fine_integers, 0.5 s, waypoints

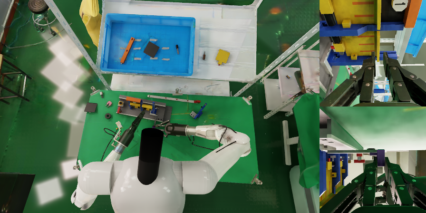R 296 -17 61, 17 88 -44, -98 19 1, 12. L 375 58 144, 85 -52 0, 1 0 100, 13. Camera 40 -42 1347, 30 -1 -95, -1 -100 1
29569,-1705,6062,-13515,16574,8587,1185,37469,5751,14375,14223,8018,7950,1328

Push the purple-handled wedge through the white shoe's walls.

29546,-1618,5167,-12964,16114,9112,0,37453,5735,14371,14231,8017,7941,1336
